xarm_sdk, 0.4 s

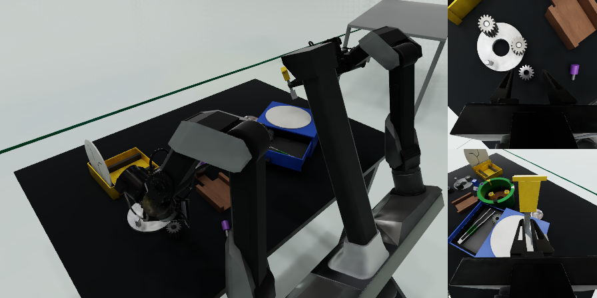R 418 -294 213, 64 65 -42, 71 -70 0, 10. L 293 328 82, 45 -38 -81, -64 -77 0, 53. Camera -218 593 694, 61 -53 -59, -66 -75 0
right.set_servo_cartesian([418.1, -294.3, 213.1, -179.7, -65.2, 45.1])
right.set_gripper_position(90)
left.set_servo_cartesian([293.4, 327.7, 81.6, 179.9, -35.8, -39.9])
left.set_gripper_position(483)

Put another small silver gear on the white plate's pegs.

right.set_servo_cartesian([418.1, -294.6, 213.1, -179.7, -65.1, 45.1])
right.set_gripper_position(0)
left.set_servo_cartesian([292.7, 328.2, 66.1, 179.7, -35.8, -39.7])
left.set_gripper_position(490)
